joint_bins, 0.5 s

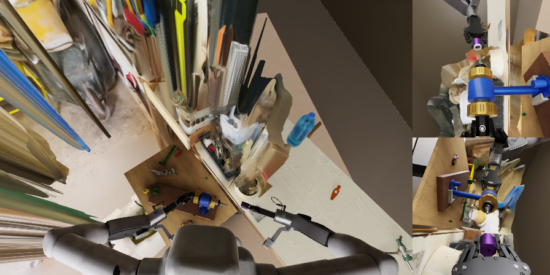R joints 69 79 -128 -100 -61 -12 -58, 285 -156 103, 29 95 -8, -13 12 98, 27. L joints -45 68 110 -107 41 7 47, 318 87 99, 58 -81 -1, -1 1 -100, 24. Camera 37 12 1202, 47 2 -88, 5 -100 1

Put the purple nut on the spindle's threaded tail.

120 110 128 137 123 146 115 0 128 128 128 128 128 128 128 0
